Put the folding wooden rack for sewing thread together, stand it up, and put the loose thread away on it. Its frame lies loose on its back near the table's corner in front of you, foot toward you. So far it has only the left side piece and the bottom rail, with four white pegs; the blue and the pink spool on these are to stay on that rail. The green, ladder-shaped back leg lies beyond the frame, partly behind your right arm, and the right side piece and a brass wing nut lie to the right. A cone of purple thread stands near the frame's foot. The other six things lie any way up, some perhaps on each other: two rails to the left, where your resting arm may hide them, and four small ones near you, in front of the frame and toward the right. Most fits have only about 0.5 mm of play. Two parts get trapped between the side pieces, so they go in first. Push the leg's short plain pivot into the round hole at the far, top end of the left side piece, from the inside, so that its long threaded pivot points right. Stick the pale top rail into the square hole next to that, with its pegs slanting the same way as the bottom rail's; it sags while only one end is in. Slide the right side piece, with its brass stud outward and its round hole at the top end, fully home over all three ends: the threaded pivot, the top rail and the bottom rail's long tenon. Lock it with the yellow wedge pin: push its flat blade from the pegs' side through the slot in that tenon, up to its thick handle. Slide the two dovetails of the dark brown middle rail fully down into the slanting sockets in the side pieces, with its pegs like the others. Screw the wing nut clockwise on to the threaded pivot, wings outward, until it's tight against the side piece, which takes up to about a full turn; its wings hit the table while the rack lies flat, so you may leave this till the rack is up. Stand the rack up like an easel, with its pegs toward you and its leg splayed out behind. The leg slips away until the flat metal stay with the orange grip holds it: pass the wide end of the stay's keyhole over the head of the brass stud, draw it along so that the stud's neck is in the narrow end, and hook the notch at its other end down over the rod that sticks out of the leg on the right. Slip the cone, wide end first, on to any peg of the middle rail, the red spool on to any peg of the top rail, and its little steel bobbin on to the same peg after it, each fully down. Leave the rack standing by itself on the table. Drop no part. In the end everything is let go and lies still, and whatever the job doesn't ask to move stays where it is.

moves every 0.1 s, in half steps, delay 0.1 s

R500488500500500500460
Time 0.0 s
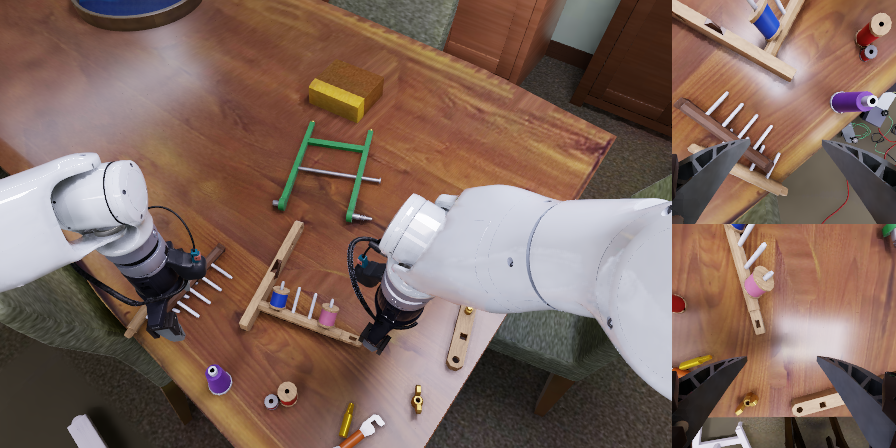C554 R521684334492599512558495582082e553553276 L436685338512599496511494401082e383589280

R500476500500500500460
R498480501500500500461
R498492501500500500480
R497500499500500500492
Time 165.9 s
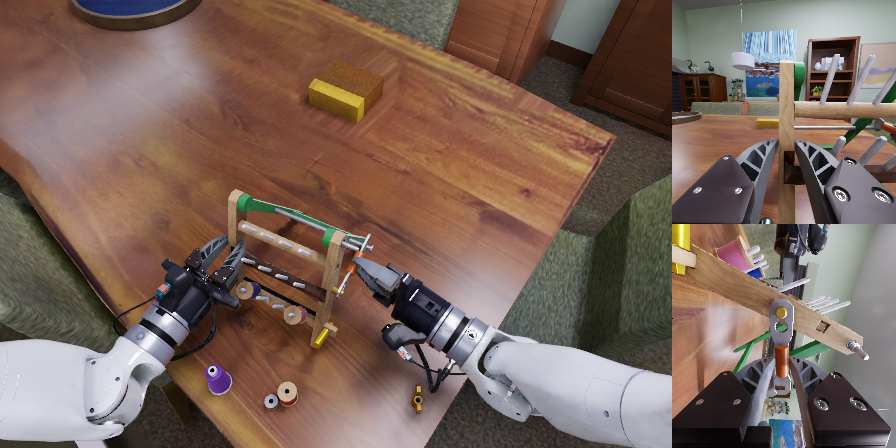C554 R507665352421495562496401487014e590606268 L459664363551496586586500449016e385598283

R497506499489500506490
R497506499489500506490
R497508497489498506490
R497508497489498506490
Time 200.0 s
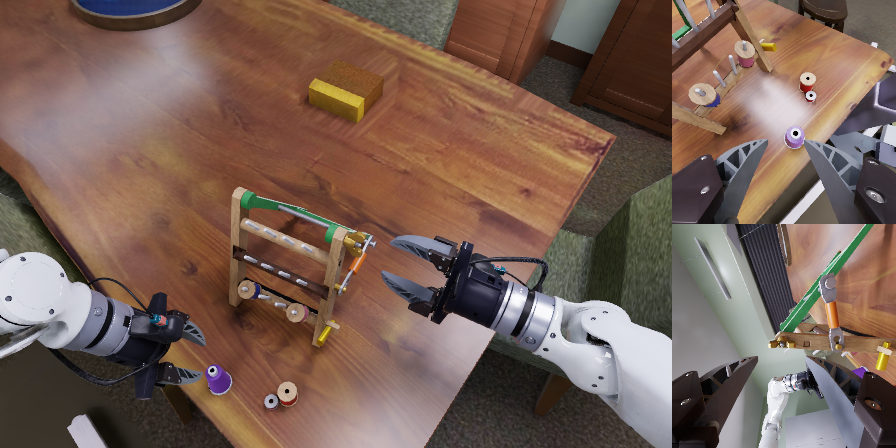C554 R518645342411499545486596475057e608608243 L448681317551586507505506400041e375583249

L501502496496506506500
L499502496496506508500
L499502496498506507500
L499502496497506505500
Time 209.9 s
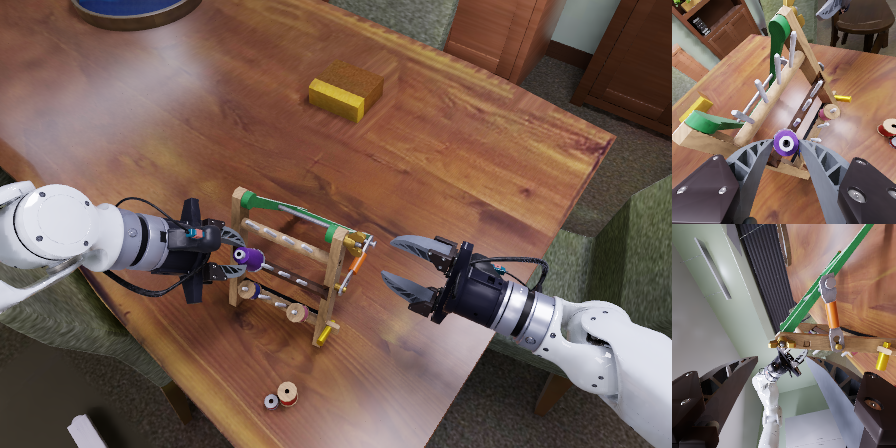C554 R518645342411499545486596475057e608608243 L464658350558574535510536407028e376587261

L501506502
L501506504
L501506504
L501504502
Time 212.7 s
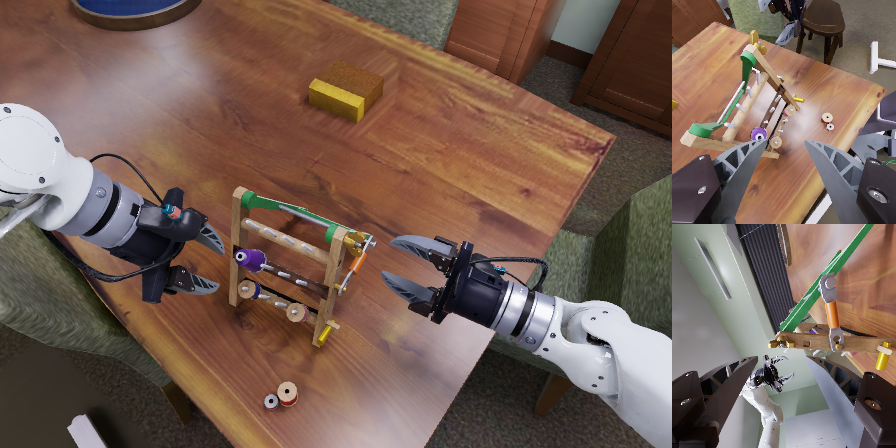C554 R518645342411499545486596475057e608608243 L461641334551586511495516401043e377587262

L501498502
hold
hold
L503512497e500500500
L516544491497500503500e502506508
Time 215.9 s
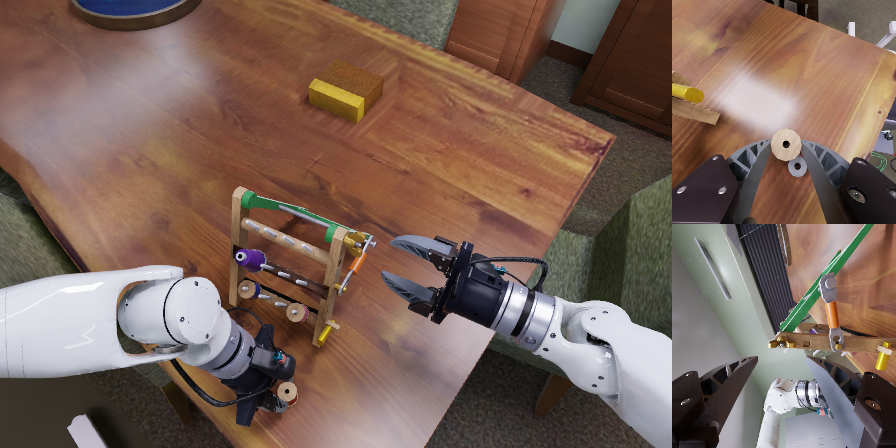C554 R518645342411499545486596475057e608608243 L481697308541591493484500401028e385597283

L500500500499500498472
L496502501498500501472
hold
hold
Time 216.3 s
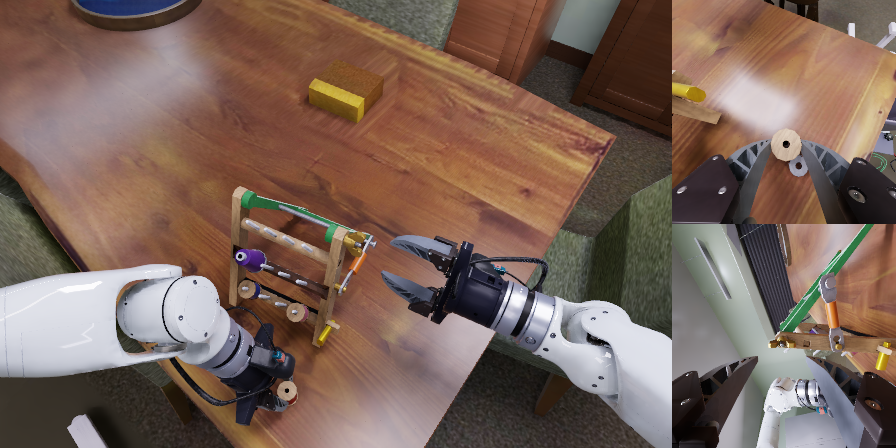C554 R518645342411499545486596475057e608608243 L481697308542591493484500401028e385597283

hold
hold
L499456498
L499410498
L507380508
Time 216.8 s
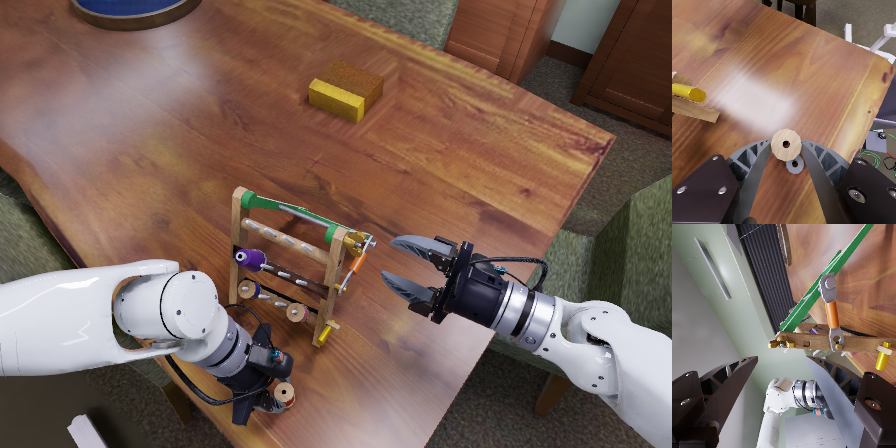C554 R518645342411499545486596475057e608608243 L480692307541591491484498401028e384596281

L505378509
L505378509
L504378507
L504426507
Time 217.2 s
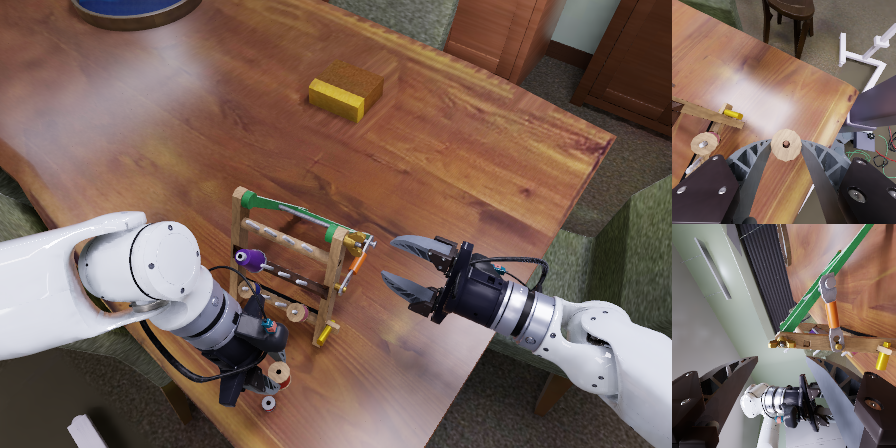C554 R518645342411499545486596475057e608608243 L480671307541591491484497401028e381592276

L504474507
hold
hold
L502472499
L502448499
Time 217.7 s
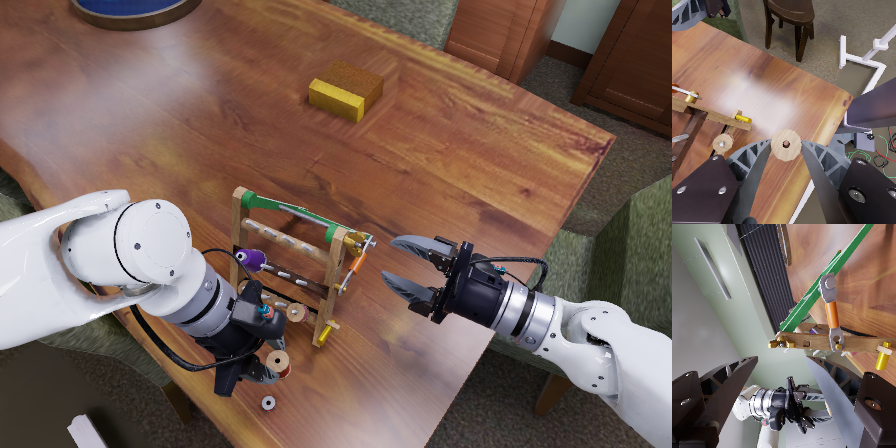C554 R518645342411499545486596475057e608608243 L481662307542591492484499401028e381591275

L509438541515500493490
L516442575528502489490
L515444590532500488490
L516444589530500488490
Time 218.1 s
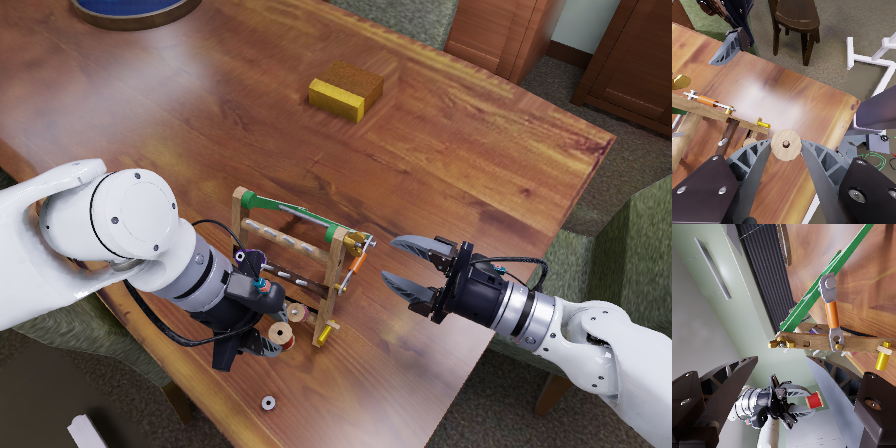C554 R518645342411499545486596475057e608608243 L483651316546589501483510402028e381590275

L515442592530502488490
L517442591531502486490
L516442589531500486490
L514442588530500488490
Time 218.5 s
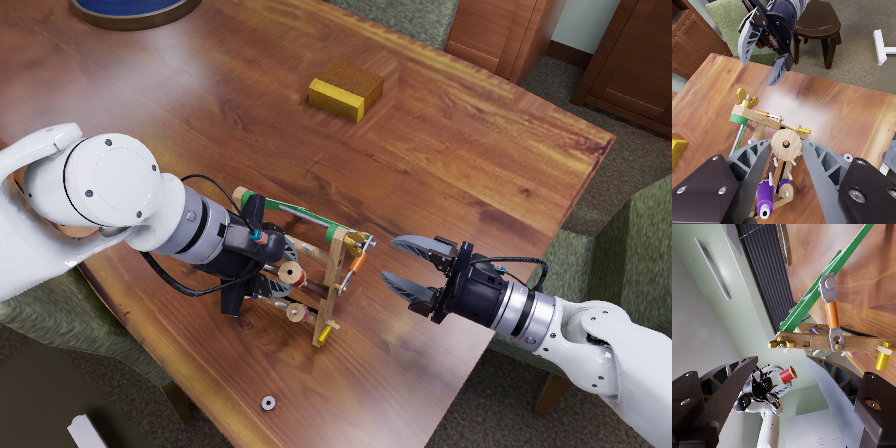C554 R518645342411499545486596475057e608608243 L486640333554582519483532407028e381590276

L510464556518500492490
L502486520506500498490
hold
hold
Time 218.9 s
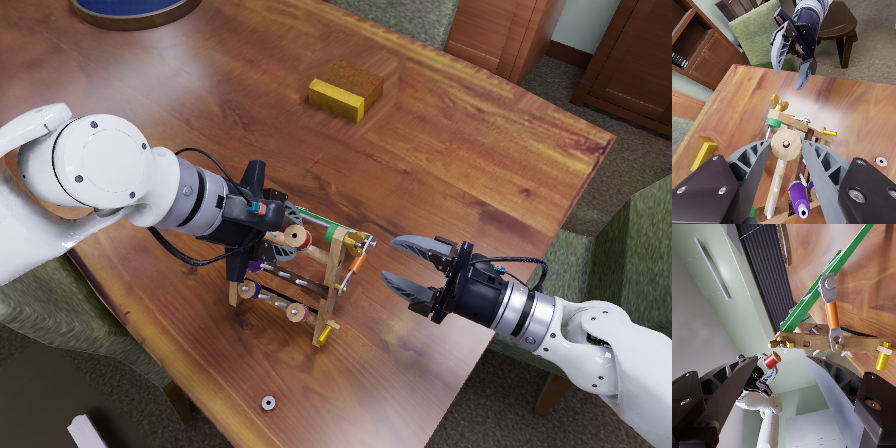C554 R518645342411499545486596475057e608608243 L487634342557578526484542411028e382589277

hold
hold
L501504502e499502498
L500518500e499504496
L502524499e498504494
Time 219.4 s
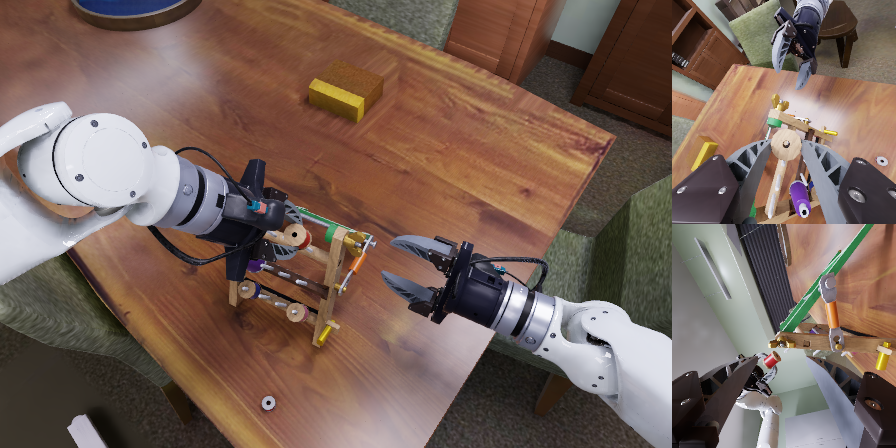C554 R518645342411499545486596475057e608608243 L487634342557578527484542411028e382590277

L499514498e499502496
L500504500
hold
hold
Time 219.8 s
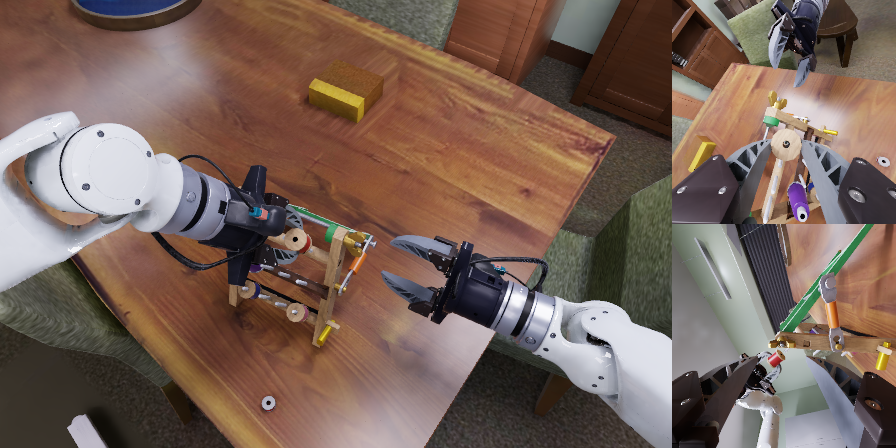C554 R518645342411499545486596475057e608608243 L487637342557578526484542411028e382590277

hold
L500502500503498503490e501500502
L499504503510494511490e504496507
L500502500511494513490e506494511
L503498497506498506490e504496507
hold
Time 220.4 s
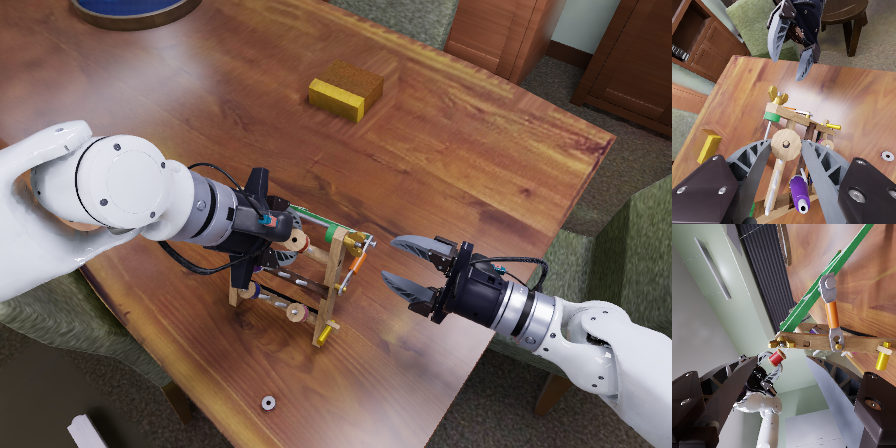C554 R518645342411499545486596475057e608608243 L487637343552580532485545412028e382589278

hold
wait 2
L499502503496500501490
L499504503494502500490
L499506503
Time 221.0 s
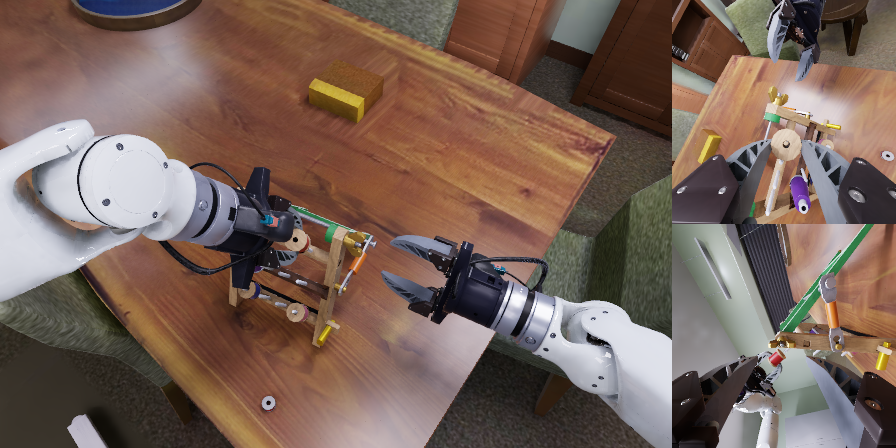C554 R518645342411499545486596475057e608608243 L487637343551580532485545412028e383589279

L500508500
L500508500
L501506502
L501506502
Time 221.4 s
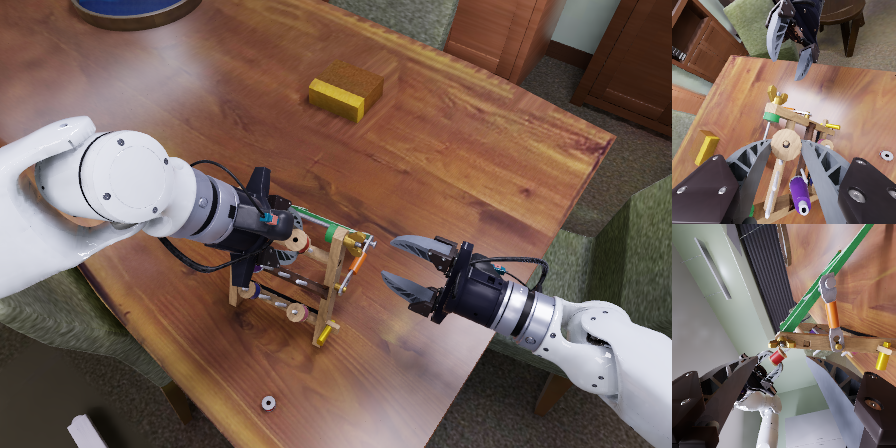C554 R518645342411499545486596475057e608608243 L487638343552580530484544412028e383589279

L503508501
L501508502
L501508502
L501510502
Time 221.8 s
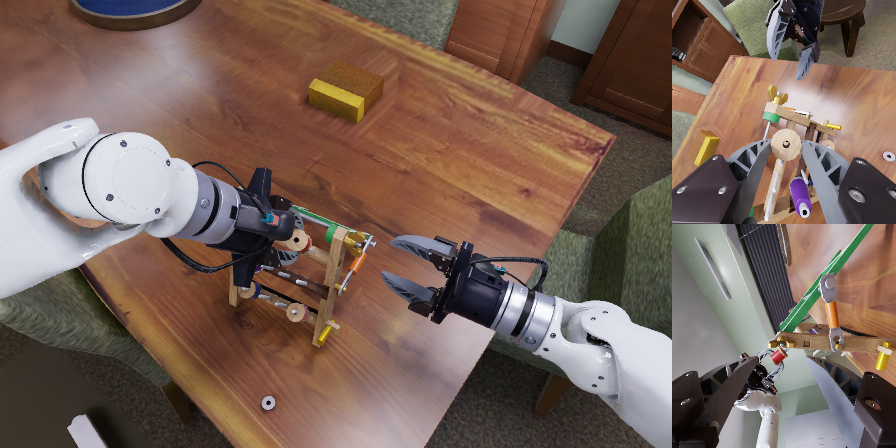C554 R518645342411499545486596475057e608608243 L487639344552580531484544412028e383589279

L500500500
L500500500500500500490
hold
hold
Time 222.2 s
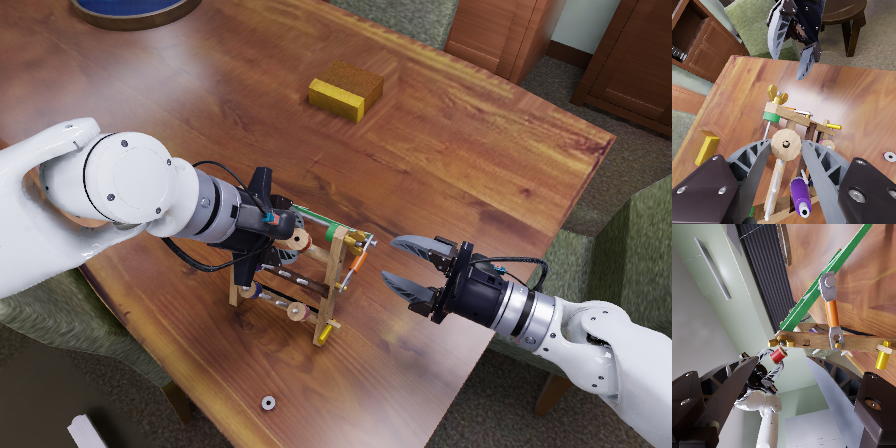C554 R518645342411499545486596475057e608608243 L488638344552580531484545412028e383589279

hold
hold
L499500498494500502490
L501500496489502504490
L501496496487502504490
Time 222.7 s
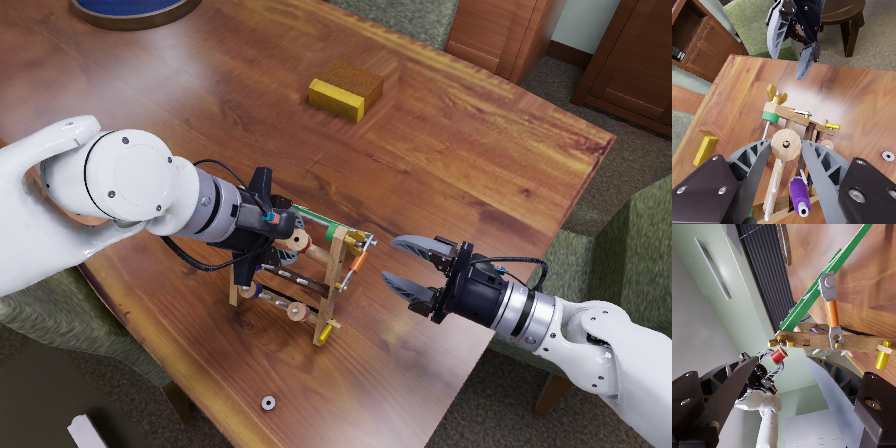C554 R518645342411499545486596475057e608608243 L487639344551581529483542411028e383589280

L501496496490500501490
L502498499
L501500502
L501502504
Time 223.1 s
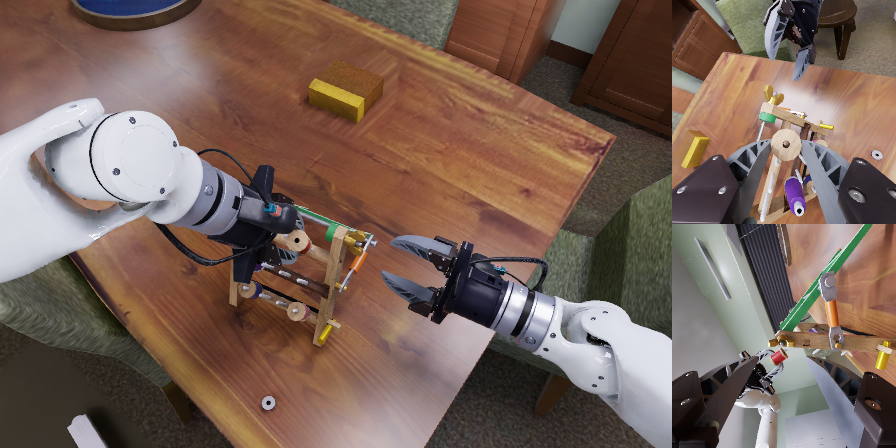C554 R518645342411499545486596475057e608608243 L488639343550583525483538409028e385589282

L501504504
L501506502
L501508502
L500500500
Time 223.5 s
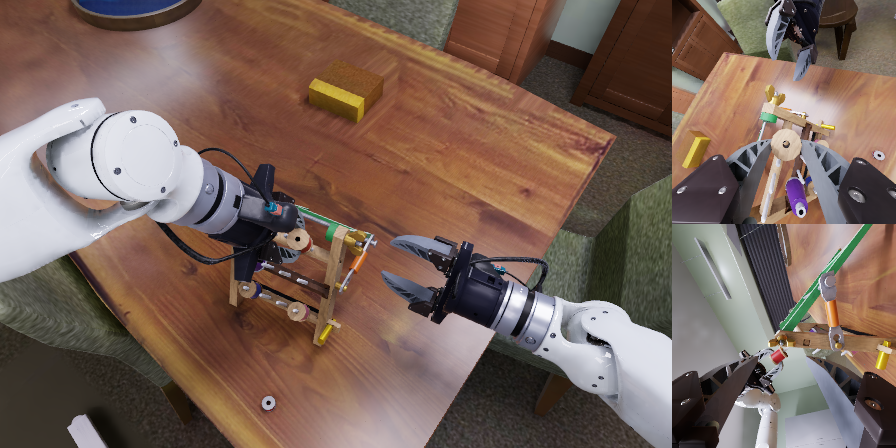C554 R518645342411499545486596475057e608608243 L488639344551582525483538409028e385589283

L500500500500500500490
hold
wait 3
L499500498495500504490
L499498496492500507490
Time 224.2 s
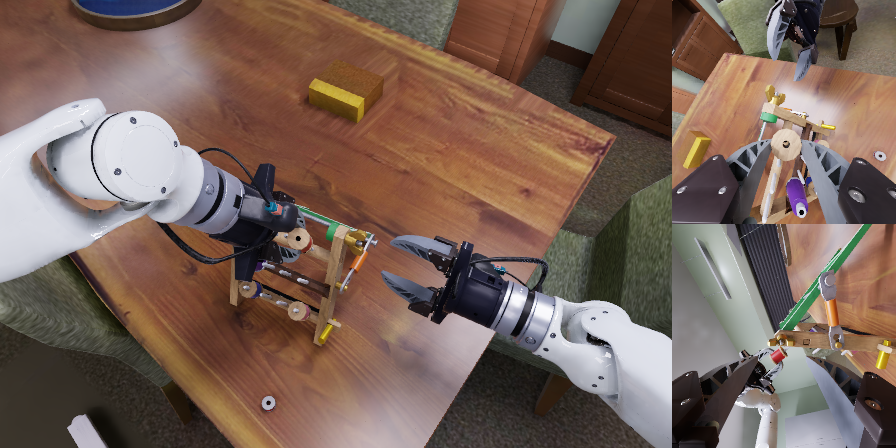C554 R518645342411499545486596475057e608608243 L488639344551582525483538409028e385589283

L499496498492498507490
L501496502495498504490
L501498504
L501502504
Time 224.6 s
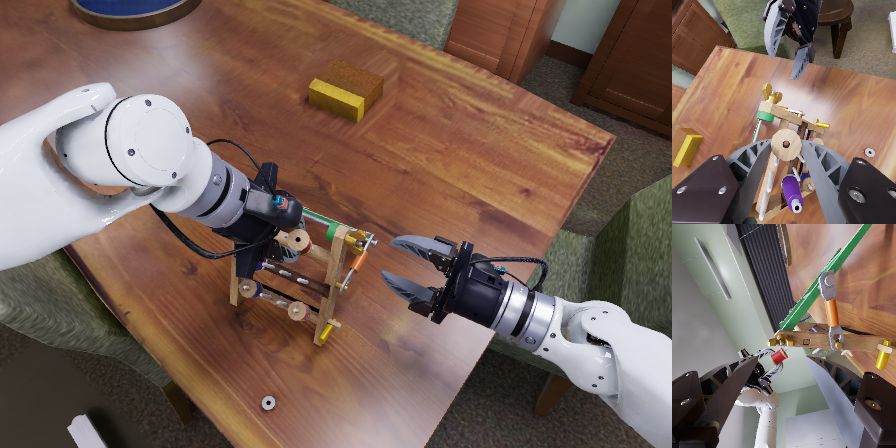C554 R518645342411499545486596475057e608608243 L488639343547585521482533407028e387588286

L501504502
L501506502
L501508504
L500500500
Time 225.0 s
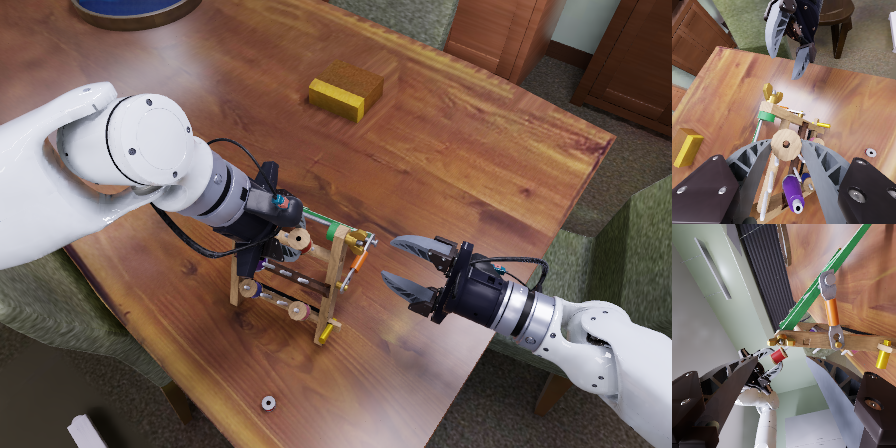C554 R518645342411499545486596475057e608608243 L488639344548585521482533407028e387588286

L500500500
hold
hold
hold
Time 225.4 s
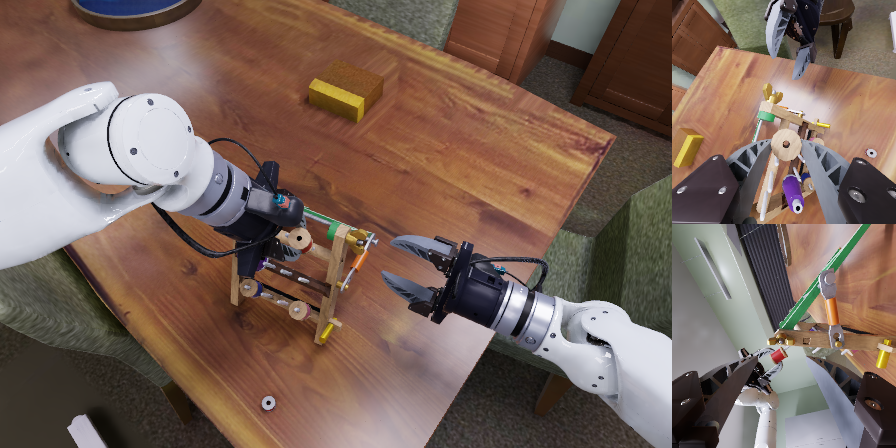C554 R518645342411499545486596475057e608608243 L488639344547585521482533407028e387588286

L499498498
L499496498
L500492500506504487490
L503490501515508474490
L494498502509502482490
L493502498
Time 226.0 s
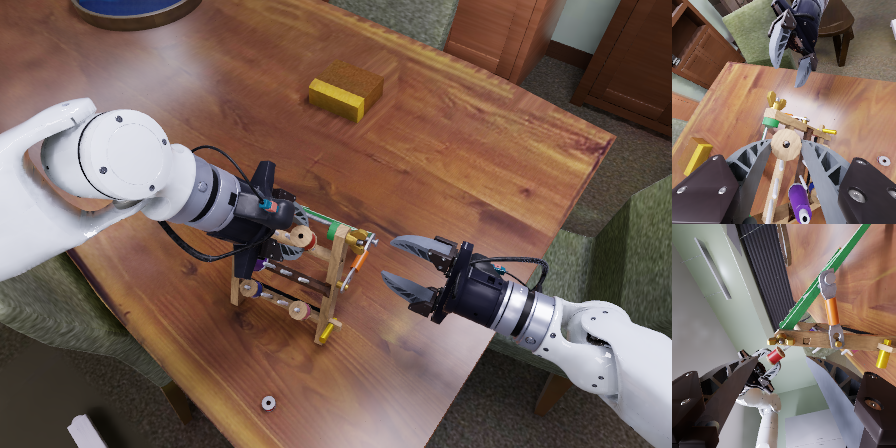C554 R518645342411499545486596475057e608608243 L489637344557579524483540410028e384589281

hold
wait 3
L501500502
L501502502
L501504502
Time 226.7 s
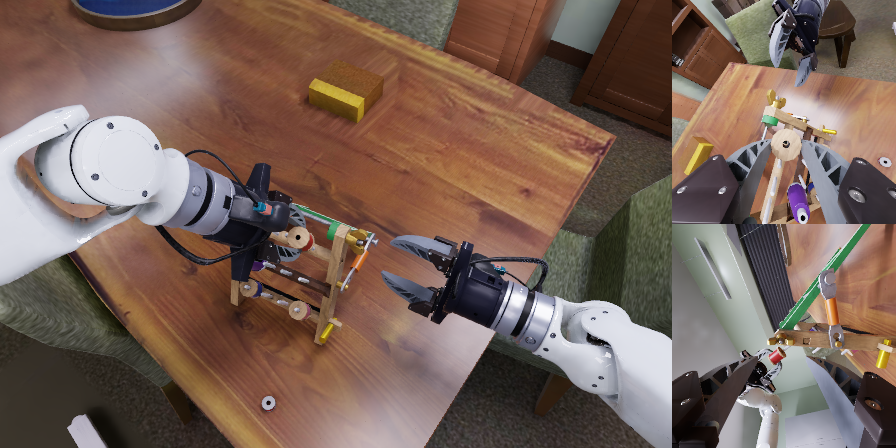C554 R518645342411499545486596475057e608608243 L488638344557578525484540410028e383590279

L501506502
L501506502
L501506502
L501506504
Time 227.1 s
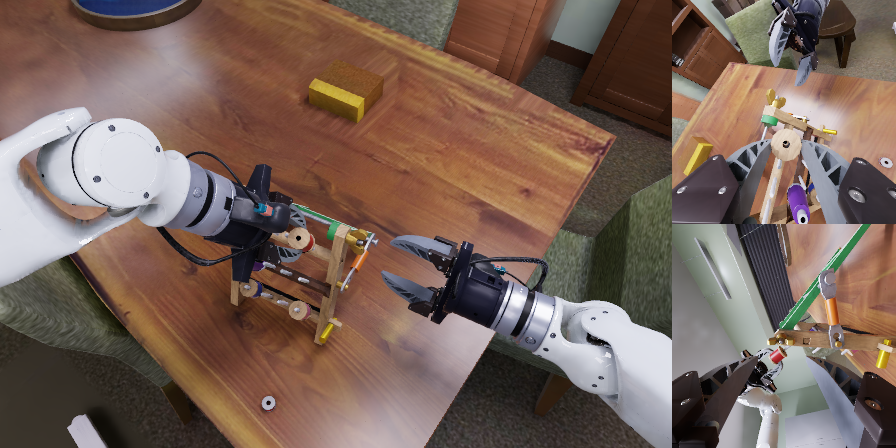C554 R518645342411499545486596475057e608608243 L488638344557578525484540410028e383590279

L501508504
L501508504
L501506504
L501506504
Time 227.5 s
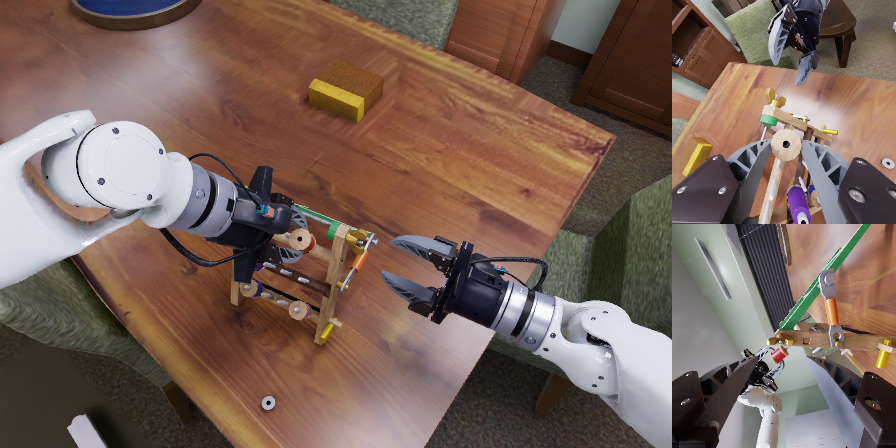C554 R518645342411499545486596475057e608608243 L489639344557578525484540410028e383590280

L501506504
L501508504
L501506504
L499504503
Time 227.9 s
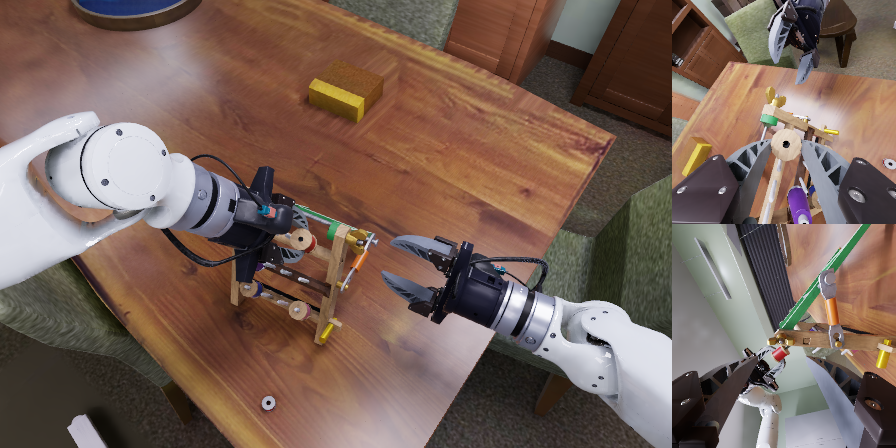C554 R518645342411499545486596475057e608608243 L489640345557578525484540410028e383590280

hold
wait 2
L501508504
L502514506
L504516505
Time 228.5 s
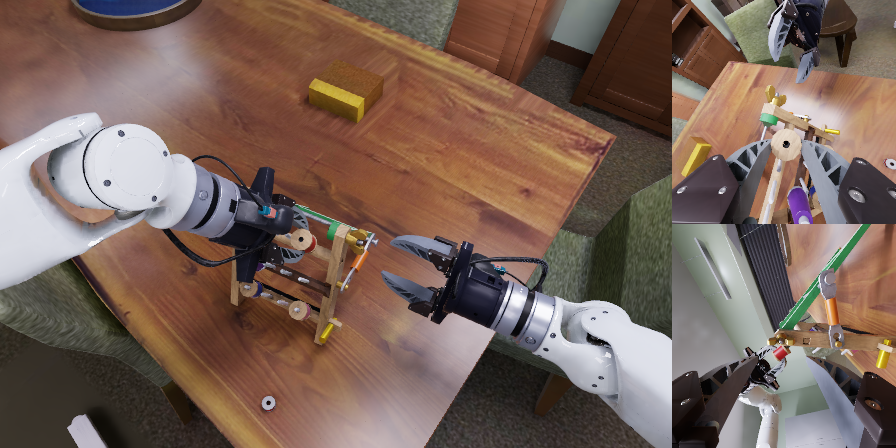C554 R518645342411499545486596475057e608608243 L489641345557578525484540410028e383590280

L502514506
L502514506
L502512506
L504510505
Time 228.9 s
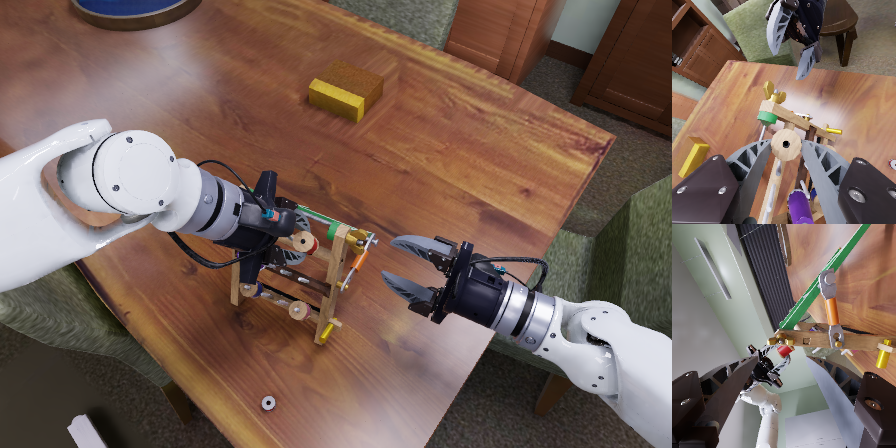C554 R518645342411499545486596475057e608608243 L489644346557578525484540410028e384590281

L504508505
L501508504
L501508504
L501508504
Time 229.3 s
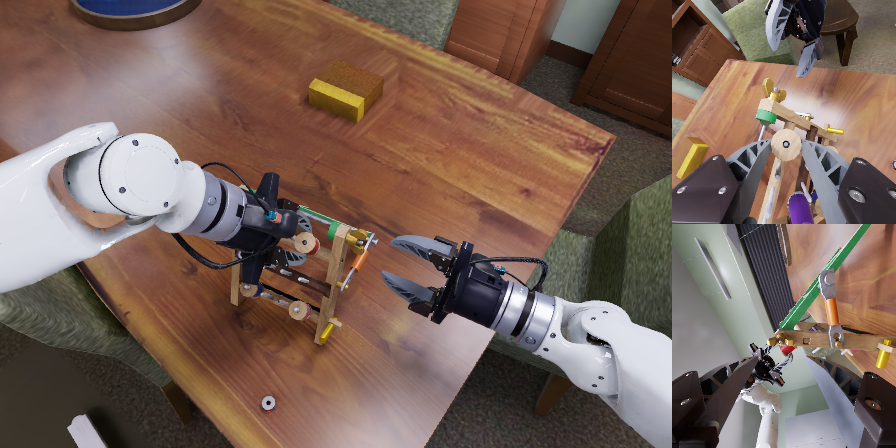C554 R518645342411499545486596475057e608608243 L490646347557578525484540410028e384590282

L501508504
L501506504
L501506502
L501506502
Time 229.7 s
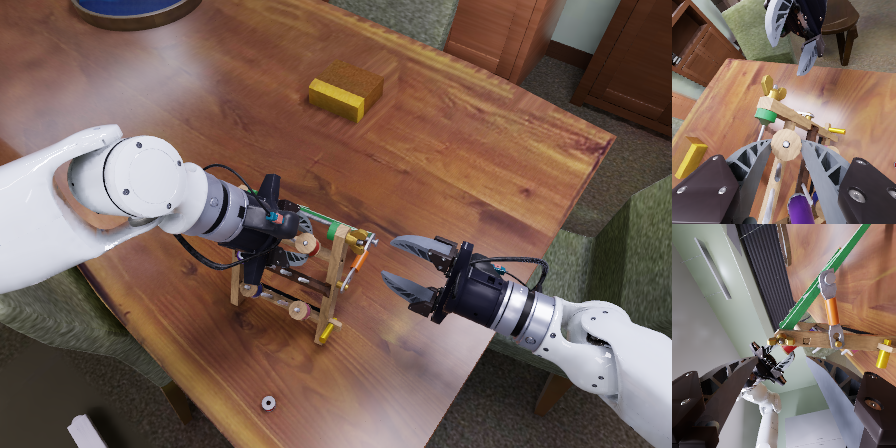C554 R518645342411499545486596475057e608608243 L490647348557578525484540410028e384590282

L503506501
L503506503
L501506504
L501506504
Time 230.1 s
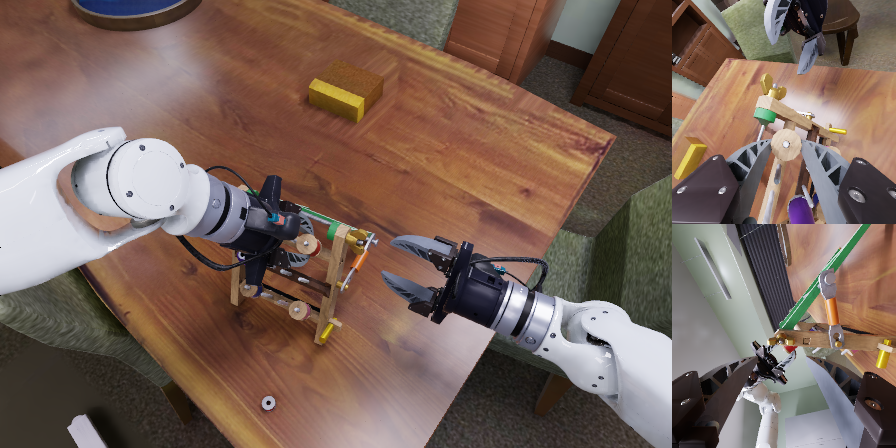C554 R518645342411499545486596475057e608608243 L490648348557578525484540410028e385591283

L501506502
L501506502
L501504502
hold
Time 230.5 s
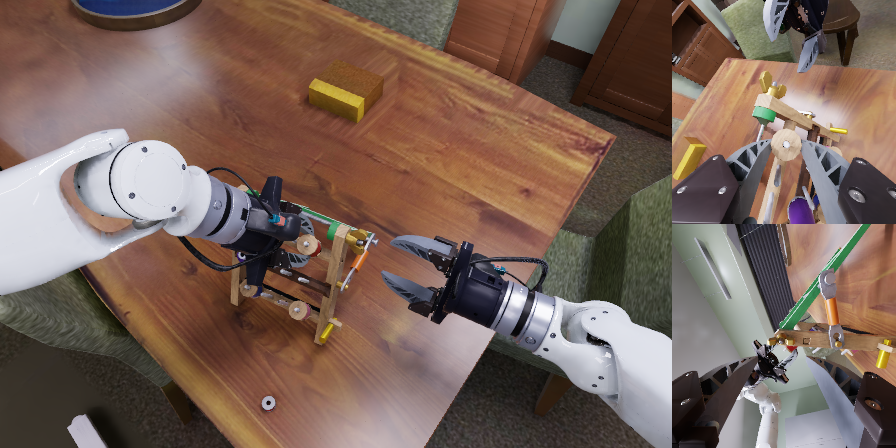C554 R518645342411499545486596475057e608608243 L491649348557578525484540410028e385591283

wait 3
L501500502502500499514
L500500500502500499512
L499500498500500500510
hold
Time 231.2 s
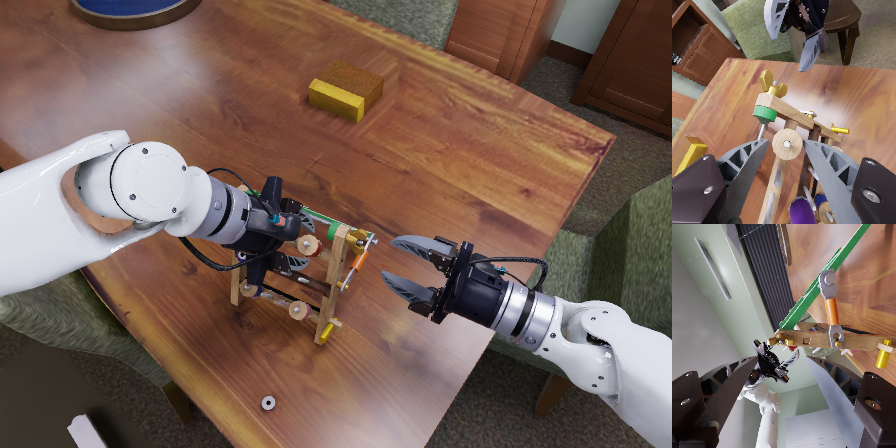C554 R518645342411499545486596475057e608608243 L491649349557578525484541410039e385591283

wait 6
L485480494
L471460488
L472448473503512510495
L479452454502526520495
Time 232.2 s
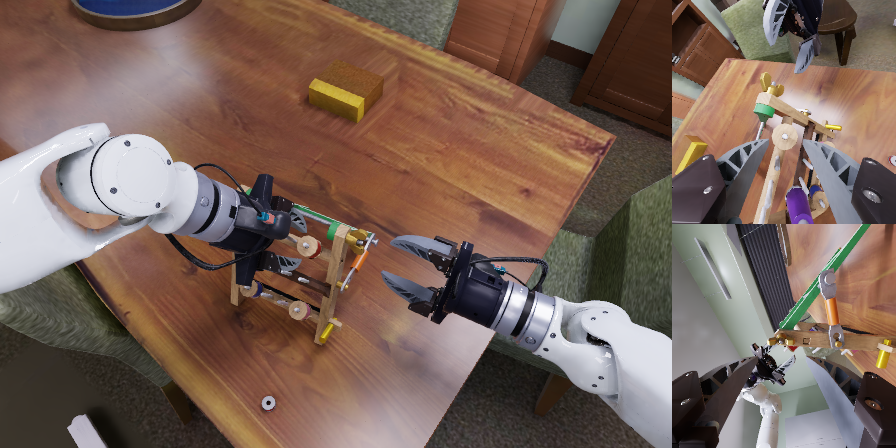C554 R518645342411499545486596475057e608608243 L488646347557578524483540410039e383590280

L483450449504530524500
L486450450505530522500
L496468474504518511500
L501486497503506503500
